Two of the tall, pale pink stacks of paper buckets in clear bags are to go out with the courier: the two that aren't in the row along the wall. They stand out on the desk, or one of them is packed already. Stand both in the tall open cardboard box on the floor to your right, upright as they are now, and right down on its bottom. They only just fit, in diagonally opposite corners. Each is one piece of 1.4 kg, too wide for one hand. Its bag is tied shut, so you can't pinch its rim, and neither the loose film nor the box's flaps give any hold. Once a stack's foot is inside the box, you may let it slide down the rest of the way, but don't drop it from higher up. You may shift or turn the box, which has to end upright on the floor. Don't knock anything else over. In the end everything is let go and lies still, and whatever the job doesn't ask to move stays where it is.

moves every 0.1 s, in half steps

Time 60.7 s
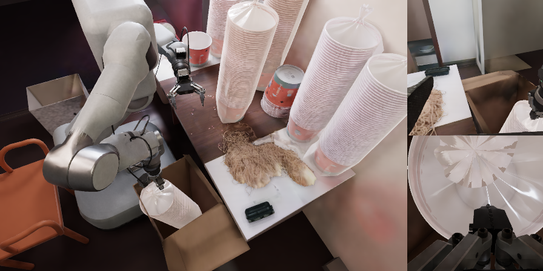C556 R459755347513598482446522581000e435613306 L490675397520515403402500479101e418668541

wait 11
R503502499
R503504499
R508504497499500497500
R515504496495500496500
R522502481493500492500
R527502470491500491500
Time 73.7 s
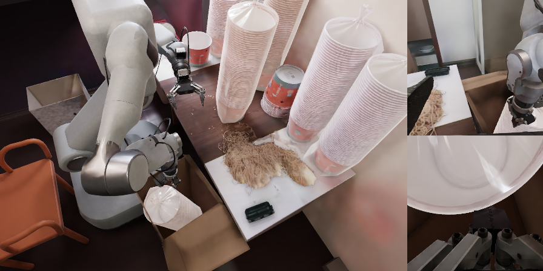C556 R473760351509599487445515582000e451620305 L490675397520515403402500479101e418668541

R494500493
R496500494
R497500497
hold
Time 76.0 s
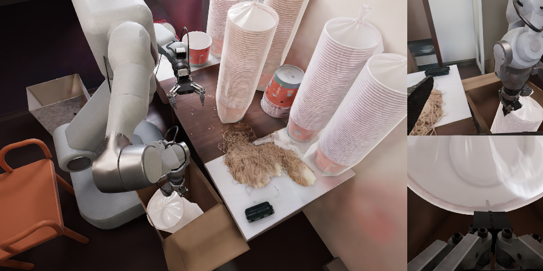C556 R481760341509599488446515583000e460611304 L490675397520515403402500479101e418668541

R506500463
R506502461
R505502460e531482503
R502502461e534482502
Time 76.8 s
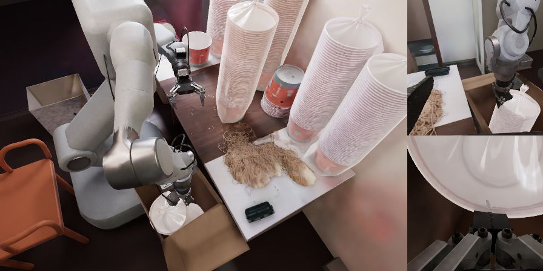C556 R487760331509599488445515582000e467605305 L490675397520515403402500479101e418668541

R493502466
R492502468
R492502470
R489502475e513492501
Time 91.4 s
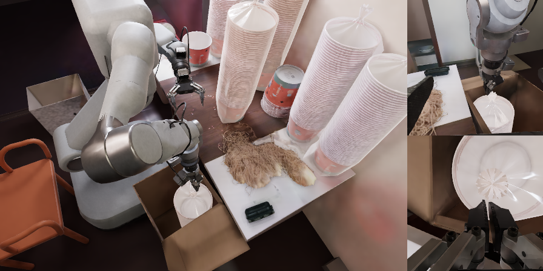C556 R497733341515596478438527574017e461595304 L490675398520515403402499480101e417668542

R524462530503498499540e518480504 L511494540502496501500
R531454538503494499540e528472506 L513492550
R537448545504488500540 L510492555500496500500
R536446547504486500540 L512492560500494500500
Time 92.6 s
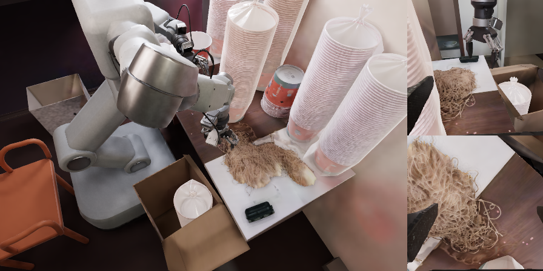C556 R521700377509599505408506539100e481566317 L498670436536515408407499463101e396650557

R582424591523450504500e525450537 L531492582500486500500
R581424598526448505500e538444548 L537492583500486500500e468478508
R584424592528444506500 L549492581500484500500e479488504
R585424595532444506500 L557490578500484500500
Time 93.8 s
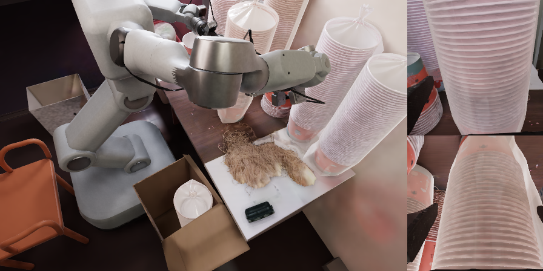C556 R553667418471578555410499456100e505569329 L528664464552513415415499448101e403651557

hold
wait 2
Re502474516
Re503450532
R500502496e505440544
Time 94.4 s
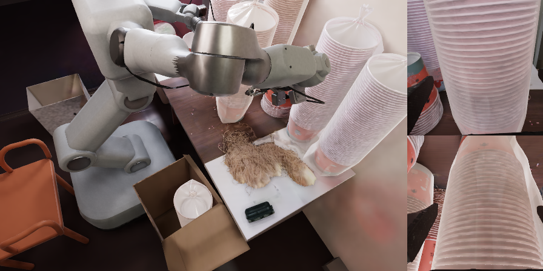C556 R553666418471578556410499455100e506565332 L528664464552514415415499448101e403651557

R500502496e505440548
Re506436555
Re506434564
Re507434571
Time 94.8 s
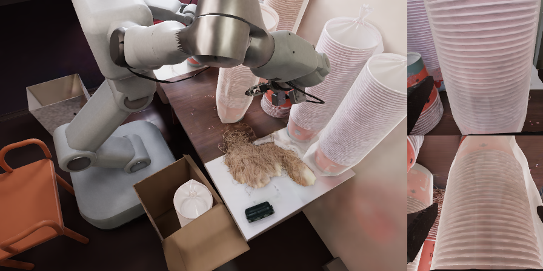C556 R553667418471578556411499455100e507556340 L528664464552514415415499448101e403651557

Re505446562
hold
R502496501
R503496503
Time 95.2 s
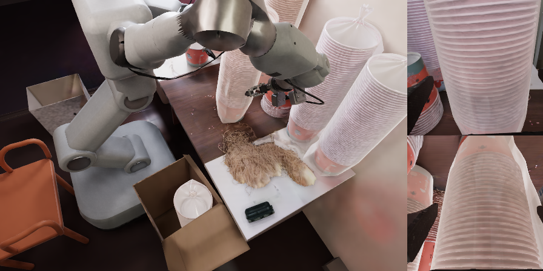C556 R553667418471578555410499456100e507552345 L528664464552514415415499448101e403651557

R501496503
hold
hold
hold
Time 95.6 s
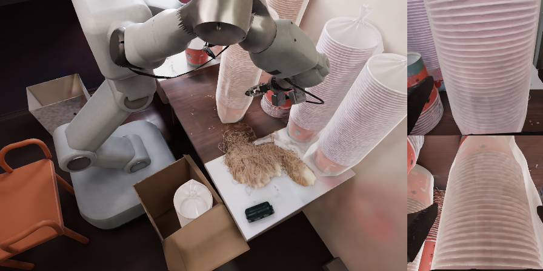C556 R553666418471578555410499456100e507550347 L528664464552514415415499448101e403651557

hold
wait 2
R491500511 L502500490
R481500522 L505500478
R471500535 L510500463
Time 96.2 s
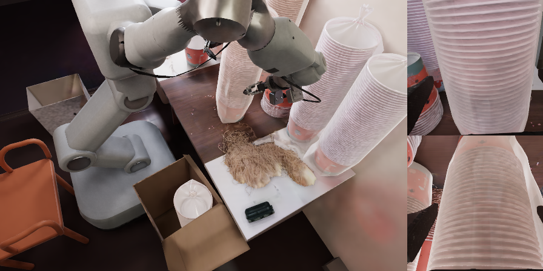C556 R551667421472578556410499456100e507549348 L530664462552514416415499447101e404652556

R467498544 L513498451
R471496540 L513496457
R480496530 L512496468
R489494519 L511496481
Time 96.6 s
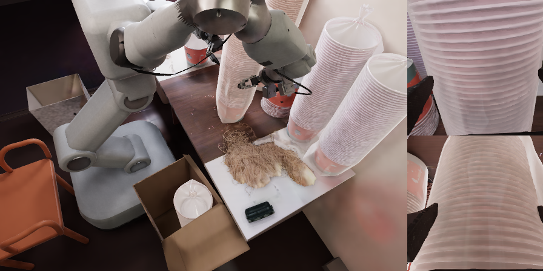C556 R546666427471578556410499456100e507547350 L532664455552514415415499448101e409655554

R492492514 L507494485
R496490509 L505492494
R498488510 L503490493
R498486510 L501488492
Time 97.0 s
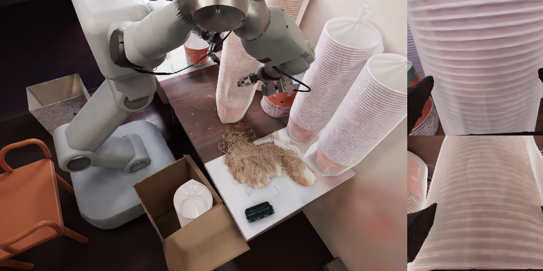C556 R546665428472578555410499456100e506546350 L533663454552514416415499448101e410656554

R496484509 L501486492
R496482509 L501484494
R494482508 L500482496
R493482510 L500480496e500506496
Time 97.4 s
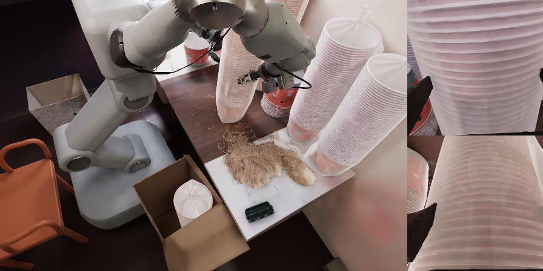C556 R546663429472579555410499456100e505545350 L533661453551515416415499448101e411656554

R493482510503498499500 L500478496e501508494
R493482510e494502489 L500476496497500497500
R492482512504496502500 L500478496
R491482516505496502500 L499480493
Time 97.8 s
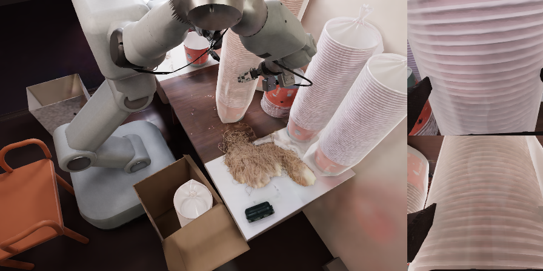C556 R545661429472578555410499456101e504545349 L533659452551514415415499448101e411656553

R489480519506496501500 L500478491495500496500
R488480523508496501500 L500476491495502496500
R486478527508496501500 L499474488495502496500
R486476527508496501500 L499470488495502496500
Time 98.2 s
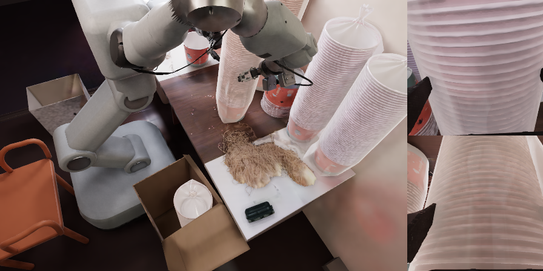C556 R545660430472578556410499456101e504545349 L533658452551514415415499448101e411656553

R486474527508496501500 L498466486495502496500
R486466527508496501500 L498458486495502496500
R485458524508496501500 L498452486495502496500
R486450527508496501500 L497444488495502496500
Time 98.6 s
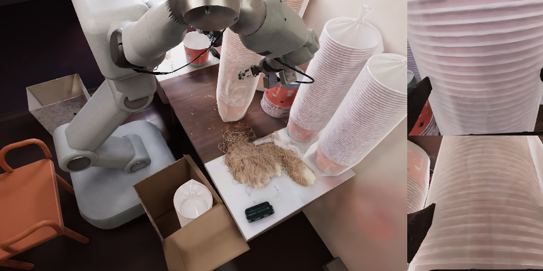C556 R545656430472578556410499456102e502544348 L533655452551514415415499448101e412656553

R484446526508496501500 L495440487495502496500
R485450524508496501500 L495444487495502496500
R487454525508496501500 L496448485496502494500
R485468524506496501500 L496462485495502496500
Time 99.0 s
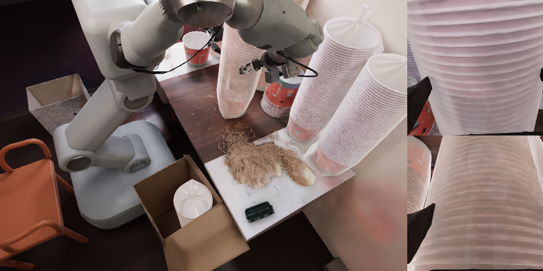C556 R546651430472578556410499456103e500543347 L534649453552514416415499448101e413655554

R485478524506496501500 L496472485495502496500
R483482523508496501500 L495476487495502496500
R483484523508496501500 L495476487495502496500
R483484523508496501500 L493478486495502496500
R483484523506496501500 L494478484495502496500
R483484523505496502500 L496478485495502496500
R483484523507496503500 L496478485495502496500
R483486523507496503500 L496478485495504496500
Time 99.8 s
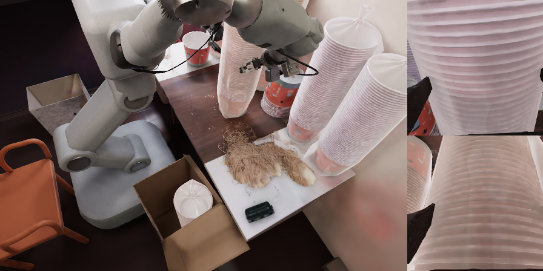C556 R546650430472578556410499457103e499542347 L534648453552514416415499447101e413655554

R485484524508496501500 L495478487495504496500
R485484524508494501500 L496478485495502496500
R485484524506494501500 L496478485
R485484524506494501500 L496478485
R483484523506496501500 L494478484
R483484523508496501500 L494478484
R483484523508496501500 L494478484
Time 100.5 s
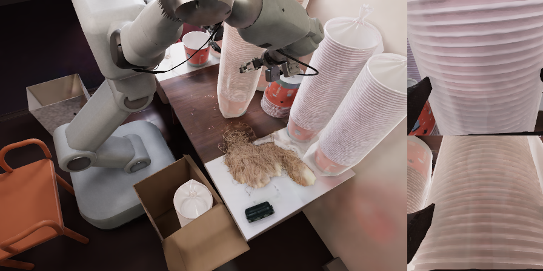C556 R546650430472578556410500456103e499542347 L534648453552514416415499447101e413655554

R483484523507496503500 L493478486497504497500
R483484523507494503500 L493478486
R483484523508494501500 L494478484495502496500
R485484524506496501500 L496480485495502496500
R485484524506496501500 L495480487495502496500
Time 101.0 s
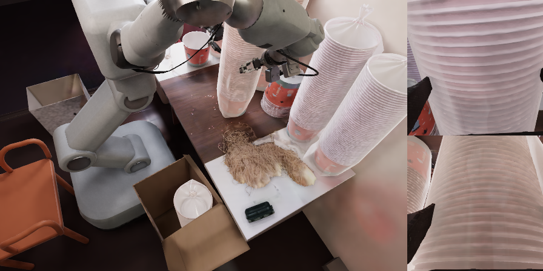C556 R546650430472578556410499456103e499542347 L534648453552514416415499448101e413655554

R485484524506496501500 L495480487495502496500
R483484523508496501500 L495480487495502496500
R483484523508496501500 L495480487495502496500
R485484524508496501500 L495480487
R485484524506496501500 L495480487
R485484524506496501500 L495480487
R476484515506498501500 L487480479497506497500
R466484507508500501500 L480480471497508497500
R450486489505504502500 L468480455497512497500
R438488477505506502500 L458482442497514497500
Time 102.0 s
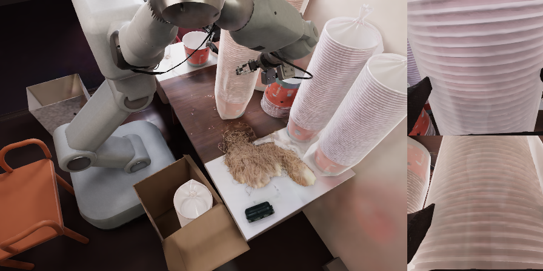C556 R541650426475578557408500460103e492541343 L530648449548514414413499451101e414655554

R424488459504510502500 L446482425497518497500
R414488448505514502500 L437480415497522497500
R409490439504516502500 L433480406495524498500
R410492438504516502500 L431480404495524498500e526530472
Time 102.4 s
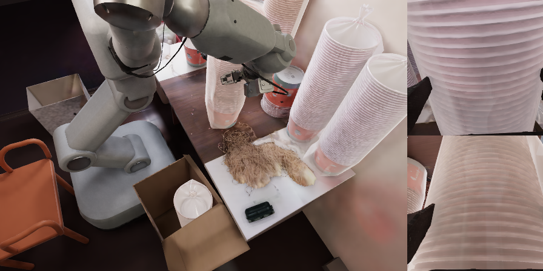C556 R528650411482579558404499472103e472537337 L520649435537514408407499462101e417657552

R413492435506514501500 L433480400497522497500e530534467
R414494433506514501500 L434480398495522496500
R419494431504516500500 L436480394495524498500
R423498428504516502500 L439482392496524498500
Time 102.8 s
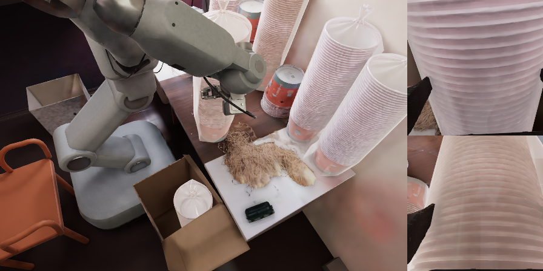C556 R516650395490580559401500483103e451534337 L511649420526515405404499473101e422662547

R432498428504516502500 L444482390496524498500
R436500427504516500500 L447482389495524498500
R439502426504516500500e403528496 L447486389495522498500
R439504426506514501500e405542486 L445488388495522498500
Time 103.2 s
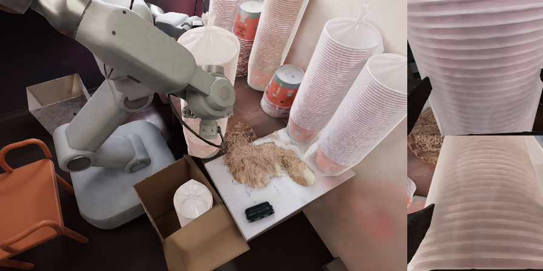C556 R503651372498582557400499498103e430535341 L501650398511515402401499488101e435666537

R445504427507512499500 L445488388495520498500
R445506427507512499500 L444488390494518499500
R444514429507510499500e427554487 L440496390491518500500
R446520430507508499500e426568475 L439504392487516501500e532520438
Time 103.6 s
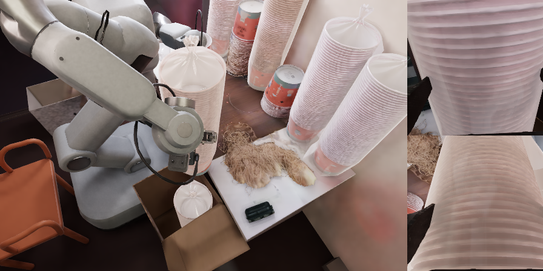C556 R492654352504582557400499508103e416542340 L493652378501514401400499499101e444670525

R440524438508510497500 L430510401485516500500e521520444
R430526447506512496500 L423514408487518501500
R425528458508514497500 L419514422488520501500
R428526465508514497500e434548516 L420510429488520501500
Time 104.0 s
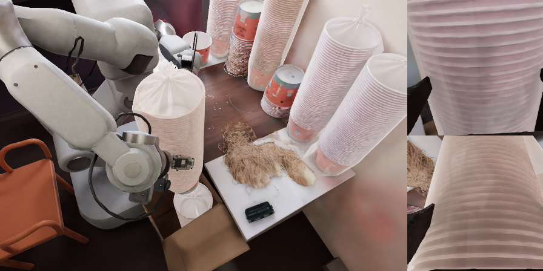C556 R477660337510582556402500519103e404550342 L481658363490508401400500510101e446674516

R443522481506512496500e441548515 L432504446488516501500
R458520492506510496507 L445500458490514502500
R478514505506506496500 L460494471491512500500
R486510511505504498500 L467488476491510500500
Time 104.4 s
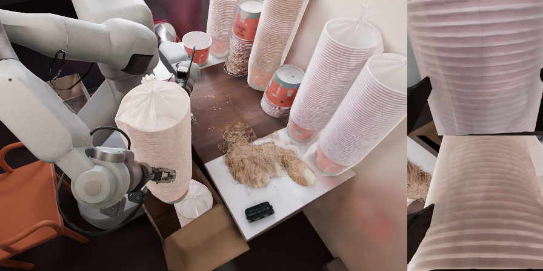C556 R468664332515582555403500526104e396556345 L474663357483506402401499517101e446675512

R497504516505500498500 L477482483494506499500
R503500519505498498500 L480476487494504499500
R508498521506496496500 L483474488494502499500
R508498521506496496500 L483474488494502499500
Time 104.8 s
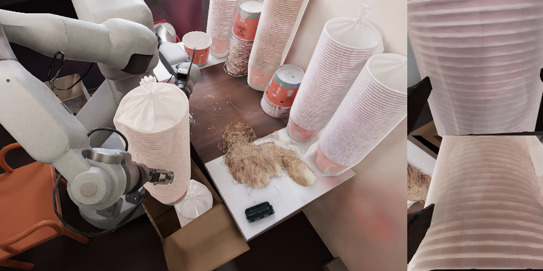C556 R467665332516582555404500527104e395556345 L473664356482506402402499518101e447676511

R508498521506498496500 L483474488494502499500
R507498523505498498500 L483474490494504499500
R507498523505498498500 L484474491494502499500
R507498523505496498500 L485474489494502499500
R507498523505496498500 L485474489494502499500
R507498523505496498500 L484474491494502499500
R507498523505496498500 L484474491494502499500
R507498523505496498500 L485474489494504499500
R507498523505496498500 L485474489494504499500
R499504517507500499500 L477474483492504503500
R488512512508502501500 L468476479493506506500
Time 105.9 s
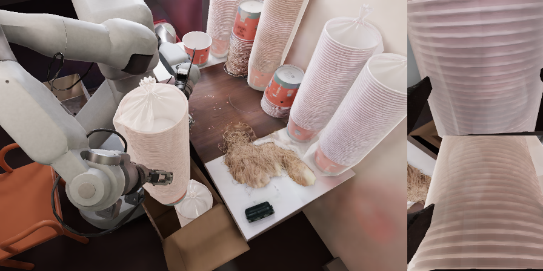C556 R465666331516582555404499528104e395557345 L472664356481506402402498519101e447676510

R478526510508506501500 L460490476491512505500
R475534513507510499500 L458502477488516503500
R470540517508510497500 L454514480488518501500
R469542519509510495500 L454522481493516501500
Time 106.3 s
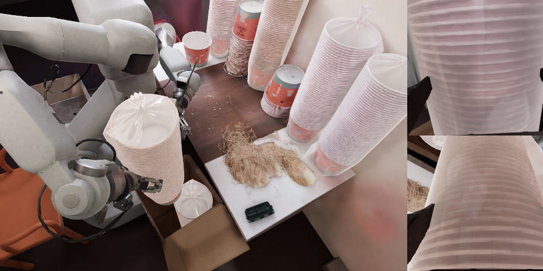C556 R458673330519581555407498536104e391561346 L467670353473502404404498527101e447677508

R479534521509506495500 L458516486495512502500
R485526524507504494500 L461506489495510502500
R495516526507500494500 L468498492496506500500
R499512526507500494500 L471494491496506500500
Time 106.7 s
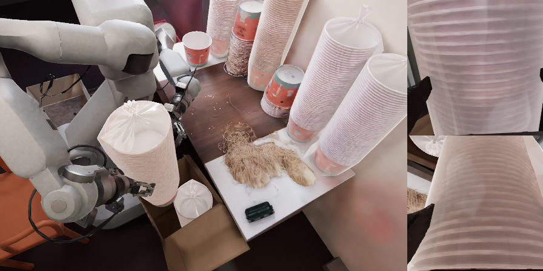C556 R453678330522581555408498540104e387565348 L463675353469503405405497531101e447677507

R502510525506498496500 L475492493496504500500
R502510525506498496500e500502500 L473492492496506500500
R504508526506498496500 L475490491496504500500
R504508526506498496500 L475488491
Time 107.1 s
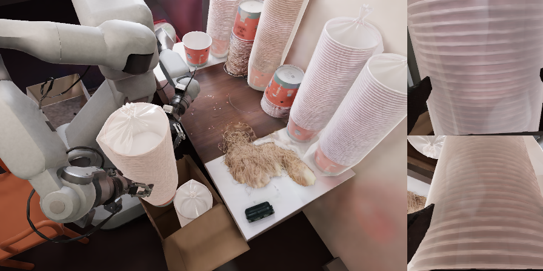C556 R452681330523580555409498541104e387566348 L461677354468504405405497532101e446677507

R506506525506498496500 L475488491496504500500
R506506525507498494500 L477488492
R509506524507498494500 L480488491
R509508524506498496500 L480490491
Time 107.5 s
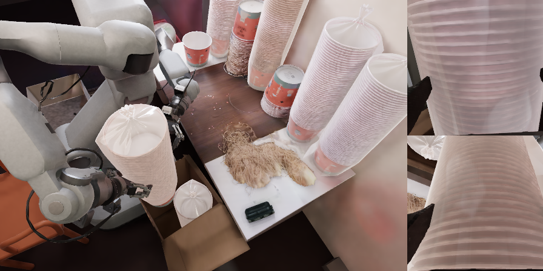C556 R451683331524580555409498542104e386567348 L460679354467504406406498533101e446677507

R512508523506496496500 L481490489496504500500
R512508523506496496500 L481490489
R512508523506496496500 L483490490
R512508523506498496500 L481488489497504501500
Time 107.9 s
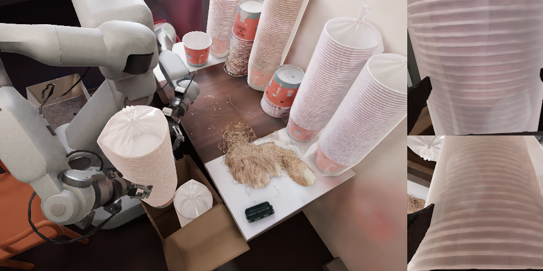C556 R451685331524580555409498542104e386569348 L460681354467505406406497533101e446677507

R512508523506498496500 L481488489e489510486
R513508521506496496500 L482488487e487510485
R513508521506496496500 L482486487
R513510521505496494500 L482486487496502500500
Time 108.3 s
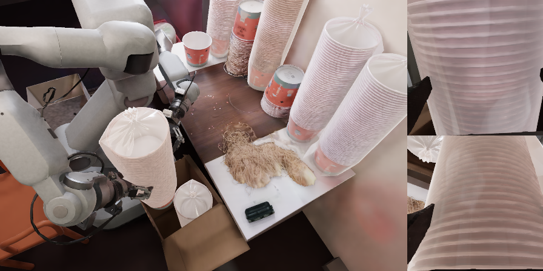C556 R450686331524580556409498542104e386570347 L460684354467506406406497533101e444678507

R513510521505496494500 L482486487
R513510521506496496500e503508488 L482488487
R514510522506496496500e506508487 L482488487496502500500
R514512522506496496500 L482490487
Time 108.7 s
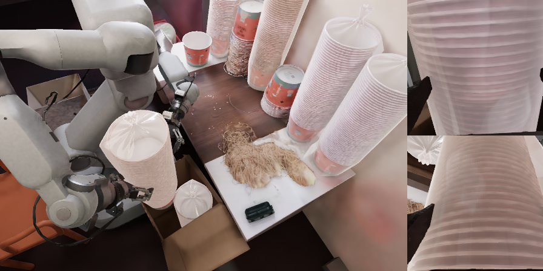C556 R450690331524579556409498542104e386572345 L460686354467508406406497533101e444678506

R512512523507498494500 L482492487
R512514523507498494500 L482492487496502500500
R513514521507496494500 L482494487
R514516522507496494500 L484494486
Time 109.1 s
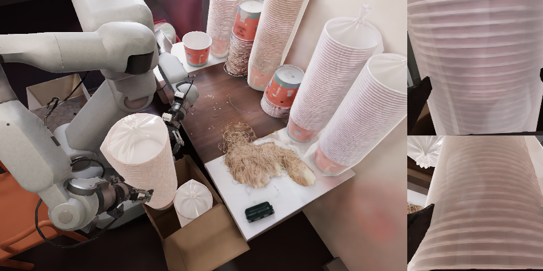C556 R450693331524579557409498542104e385575344 L460690354467509406406497533101e444679506

R517518521507496494500 L484498486496502500500
R515518520506496496500 L484500486
R513522519506496496500 L482502486498502499500e483512484
R512526518506496496500 L482504486e481514483
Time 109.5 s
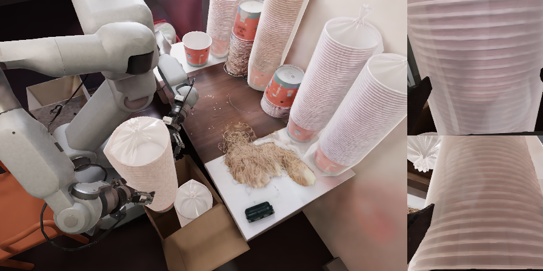C556 R450698331524578557409498541104e385579342 L460695354468512406405498532101e443679505

R512522516506496496500 L483496484496500500500
R514514517507496494500 L485488485493500501500
R514506517506496496500 L485480485493502501500
R513500519504498495500 L484476486493502501500
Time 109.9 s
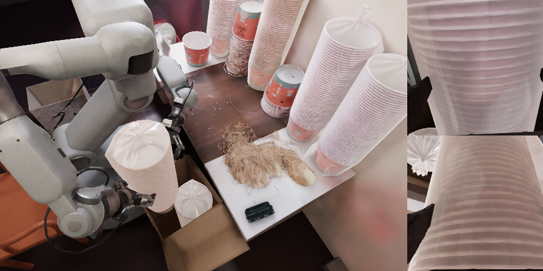C556 R451701330524578558409498540104e386582340 L460698354468512406405498532101e441680505

R512498518504498495500 L484474486493502501500
R511496520504498495500 L484472486493502501500
R513496519504496495500 L484472486493502501500
R513496519504496495500 L484472486493502501500
R513496519504496495500 L484472486493502501500
R513496519506496496500 L484472486493502501500
R513496519506496496500 L484472486493502501500
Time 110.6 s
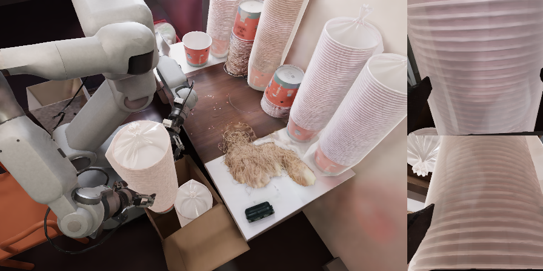C556 R451701330524578558409498540104e385582340 L460698354469512406405498531101e441680505

R511496520503496497500 L483472488493502501500
R511496520 L483472488493504501500
R511496520504498495500 L483472488493504501500
R511494520504498495500 L484472486493502501500
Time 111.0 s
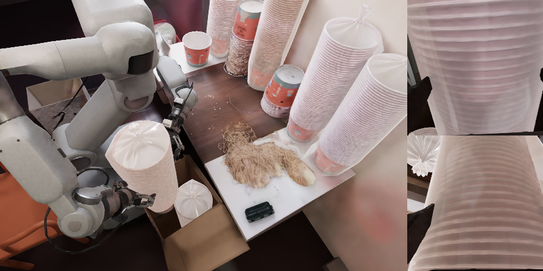C556 R451701330524578558409498540104e385582340 L460698354468512406405497531101e441680505

R513494521504498495500 L484472486494502499500
R513496519506496496500 L484472486494502499500
R513496519506496496500 L486472487493502501500
R513496521506496496500 L485472489493502501500
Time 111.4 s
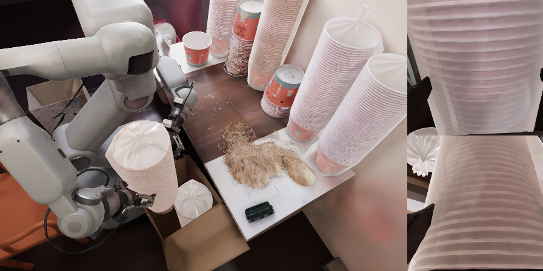C556 R451701330524578558409498540104e386582340 L460698353469512406405497531101e441680505

R513496521503498497500 L483472488493504501500
R513496521503498497500 L483472488493504501500
R513494521504498495500 L484470486493502501500
R513494521504496495500 L484470486493502501500
